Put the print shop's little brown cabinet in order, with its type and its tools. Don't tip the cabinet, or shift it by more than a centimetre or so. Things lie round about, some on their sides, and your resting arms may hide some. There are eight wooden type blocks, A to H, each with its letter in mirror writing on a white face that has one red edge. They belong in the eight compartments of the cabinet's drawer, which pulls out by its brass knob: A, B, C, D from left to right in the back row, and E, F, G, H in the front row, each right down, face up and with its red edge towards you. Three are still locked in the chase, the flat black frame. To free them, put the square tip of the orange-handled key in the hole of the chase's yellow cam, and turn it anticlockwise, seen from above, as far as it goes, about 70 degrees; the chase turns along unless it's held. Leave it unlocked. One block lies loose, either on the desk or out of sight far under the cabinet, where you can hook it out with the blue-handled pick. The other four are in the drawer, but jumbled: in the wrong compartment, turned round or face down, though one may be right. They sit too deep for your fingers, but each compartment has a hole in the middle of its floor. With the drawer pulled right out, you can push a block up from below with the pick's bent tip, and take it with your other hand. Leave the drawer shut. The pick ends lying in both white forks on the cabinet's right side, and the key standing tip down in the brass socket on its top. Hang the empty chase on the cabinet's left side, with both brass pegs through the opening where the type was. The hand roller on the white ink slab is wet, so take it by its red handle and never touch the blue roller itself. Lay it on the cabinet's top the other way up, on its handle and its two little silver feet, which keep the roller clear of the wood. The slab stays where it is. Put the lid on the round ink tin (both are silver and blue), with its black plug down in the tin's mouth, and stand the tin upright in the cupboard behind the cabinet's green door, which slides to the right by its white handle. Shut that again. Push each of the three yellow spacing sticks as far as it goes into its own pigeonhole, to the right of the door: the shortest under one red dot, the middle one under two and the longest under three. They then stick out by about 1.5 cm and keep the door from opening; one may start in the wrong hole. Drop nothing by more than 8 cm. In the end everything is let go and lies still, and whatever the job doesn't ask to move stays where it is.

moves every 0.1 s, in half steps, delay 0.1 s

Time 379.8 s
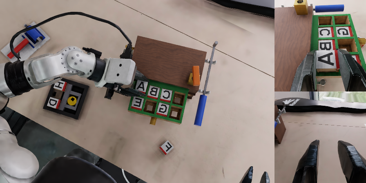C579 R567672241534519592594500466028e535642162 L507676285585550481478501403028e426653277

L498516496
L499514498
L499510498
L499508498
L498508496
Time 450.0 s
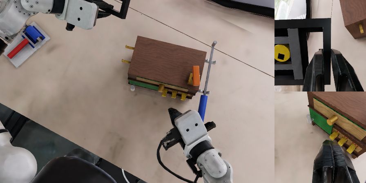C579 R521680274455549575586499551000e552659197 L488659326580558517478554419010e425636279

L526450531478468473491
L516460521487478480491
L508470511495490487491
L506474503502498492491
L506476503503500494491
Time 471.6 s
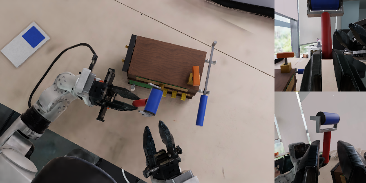C579 R511650263476452584588525540026e521677178 L503658274587460471467497406014e432681252

L513484482502508492490
L510488485502506495490
L507490487503506496490
L506492490503506496490
L506492490503504496490
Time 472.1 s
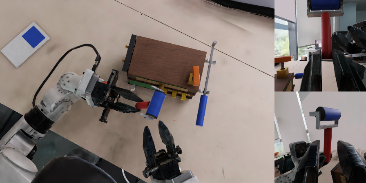C579 R511650263476452584588525539026e521677178 L504657273585459469465499406014e433681252

L506494490
L504494491
L501494493
L500494496
hold
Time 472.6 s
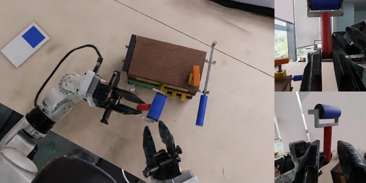C579 R511650263476452584588525539026e522677178 L505656271584458467464500407014e434681253

hold
hold
hold
R496490514501498502500
R493480529502496504500
R492482532
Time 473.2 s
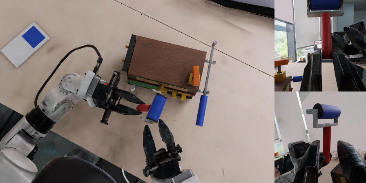C579 R511649264476451584588525540026e522677180 L505656271584458467463500407014e434681253

R494488522
R494492515
R494490515
R494488515
R493490513
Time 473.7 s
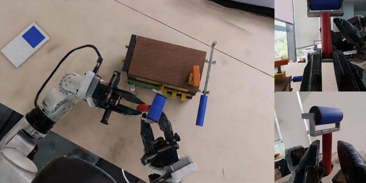C579 R509646269475451584587526541026e524680186 L505656271584458467463500407014e434681253

R495492507
R496494502
R500496500
R500496500
hold
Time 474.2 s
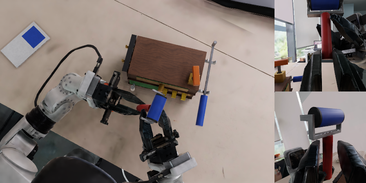C579 R509646270475451584587527541026e524681187 L505656271584458467463500407014e434681253

hold
R500498500500500500474
R499498498500500500474
R500498500502500499487
R502498499503500501488
R502498499501500502488
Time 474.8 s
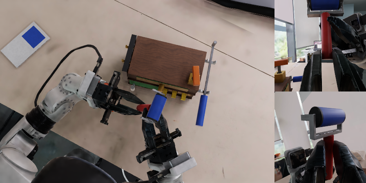C579 R509646270475452584587526541013e524681187 L505656271584458467463500407014e434681253

hold
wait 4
L500502500500500500514
L500502500500500500514
L501502502500500500512
hold
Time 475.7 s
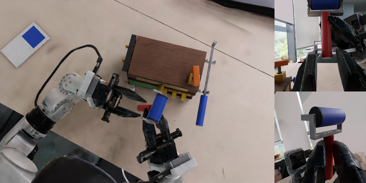C579 R509645270475451583587526541013e524681187 L505656271584457467464500407026e434681253

hold
hold
hold
L490506503
L481510508
L474512512
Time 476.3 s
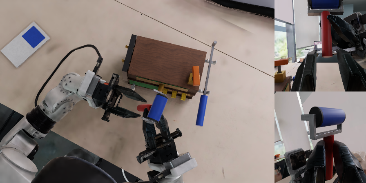C579 R509645270475451584587526541013e524681187 L504656271584457466463500407027e434681253

L470512516
L466516516
L460518519499496503500
R490504508499494485490 L460522531497484511500
R482508512498486471490 L460522540495472516500
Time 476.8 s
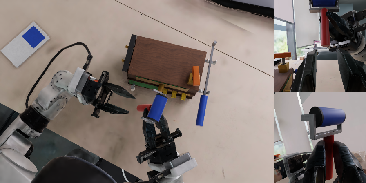C579 R509645270475451584587526542013e525680188 L498660274585459467464500407027e431680251

R478510519498482462490 L467518543494464519500
R481512520495482462490 L473514542495462521500
R481512520495484462490 L477512542495462523500
R483512519497484461490 L477516542496462525500
R486512521497484461490 L476516540497462524500
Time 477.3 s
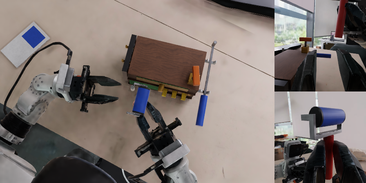C579 R503647274451462579584504554013e534678194 L492664282595471492488491401027e423678247

R487514523497484461490 L476516540497462524500
R490516524495486462490 L474516539497460524500
R493516524495488462490 L472516540496460525500
R497518524493490458490 L466516542496460525500
R500520525495492457490 L461516542497462524500
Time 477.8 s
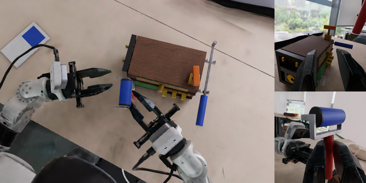C579 R499649277432481571573482565013e543672203 L487668290597487520519487403027e417675241

R504522528495494457490 L452518542496460523500
R506522528495496457490 L446518543496460523500
R512522530494498455490 L433516544496460523500
R516524533496500455490 L423514542498460522500
R516514525497502470490 L441508530500472516500
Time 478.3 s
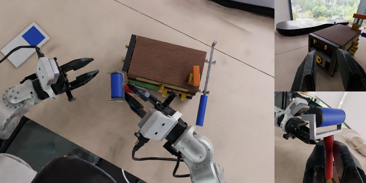C579 R497654282424507565559465573013e549665211 L476672299588503547547488413027e413671237

R521514525500506470490 L438502525501472515500
R523514529500506466490 L427502521500468516500
R522508527500506470490 L441500517500474512500
R525510529500508470490 L437494514500472512500
R529512532500510466490 L425494514499468514500
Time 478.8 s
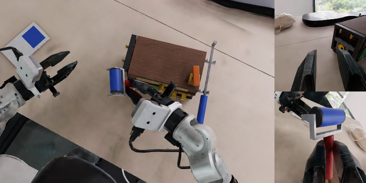C579 R497659285427527563549455575013e551659217 L463673303575512565566493425027e410667230

R528504530503510471490 L435496510498472513500
R531506531502512470490 L433492511500472513500
R535506535502512467490 L424492512499468514500
R533500532504512470490 L434496509499474514500
R537502534504516470490 L462494505500486509500
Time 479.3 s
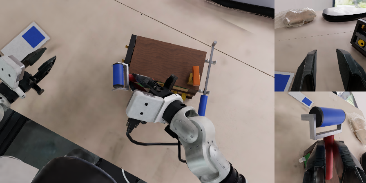C579 R500662289436542564540447575013e552654222 L451673305560519578579498439027e409664226

R542500539504518466490 L483498502500494504500
R548498547505522459490 L488500500
R551500547505526459490 L488502500
R551502547506528460490 L490500499
R550498546508526464490 L490502499
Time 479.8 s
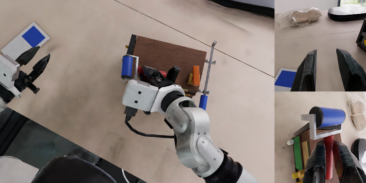C579 R505666294455558568532439573013e551648228 L448672306557519580581499442027e408663225

R543492538511522474490 L493500499
R537492530510518481490 L496500500
R529492528511514487490
R524488528512510489490
R524486528512510489490
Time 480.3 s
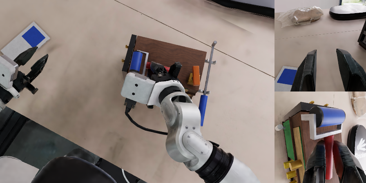C579 R510671298472565571528435570013e549646232 L447672306556520580582500443027e408663224

R523486526510510490490
R521484525510510490490
R523484526513510491490
R520478523512508493490
R519476522511508496490
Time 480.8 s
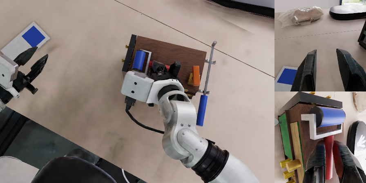C579 R511674299477566572526433569013e548646233 L447672306556520580582500443027e408663224

R517474518510506497490
R517474518510506497490
R516474516510506497490
R517474518510506497490
R512476514508504498490
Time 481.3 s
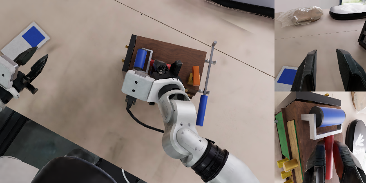C579 R512673300480565573527431568014e548646233 L447672306556520580582500443027e408663224

R508480511506504499490
R503488505
R502494504
hold
hold
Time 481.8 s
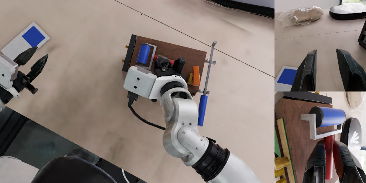C579 R514671302481563575527430566014e548646233 L447672306556520580582500443027e408663224

hold
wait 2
R502506499503498501490
R502512499
R504516498
R504516498
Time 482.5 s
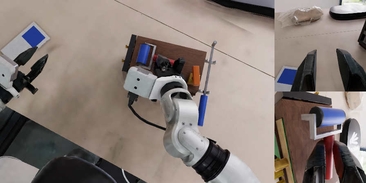C579 R514671302480562576527429565014e548646233 L447672306556520580582500443027e408663224

R504522498
R504522498
R501516497
R498510496
R498508496
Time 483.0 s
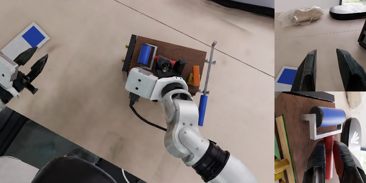C579 R514674302481561577527428564014e548648232 L447672306556520580582500443027e408663224

R498508496
R498508496
R498506496
R499504498
R499504498
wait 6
R499502498500500500514 L500500500500500500524
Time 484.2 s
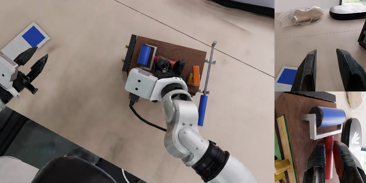C579 R514674302481561577527428564014e548648232 L447672306556520580582500443027e408663224

R499502498500500500507 L500500500500500500524
R499500498500500500505 L500500500500500500514
hold
hold
hold
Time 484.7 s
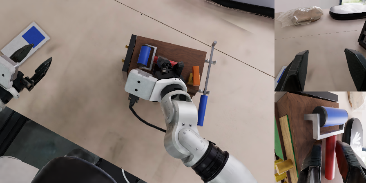C579 R514675302480562576527429565021e549648232 L447672306556520580582500443050e408663224

hold
R503492496
R504488491
R505484488
R504486486
R506478478502500504500
R508470473501500506500
